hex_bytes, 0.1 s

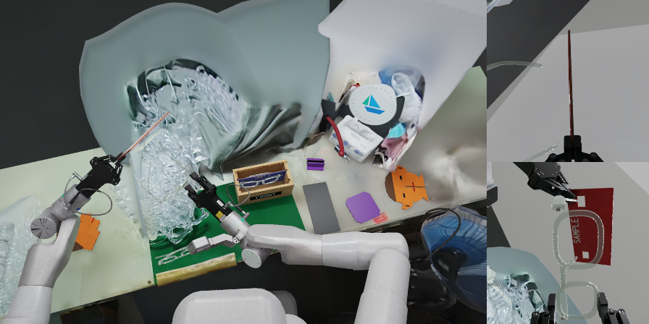R -146 868 362, -72 -20 67, 46 -86 24, 46. L -322 788 402, 75 -31 59, -64 -57 51, 3. Camera 1133, -1 90 44, 100 1 0

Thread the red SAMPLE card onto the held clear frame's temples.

800800800800800800FE87F07D77F7800800800FFF
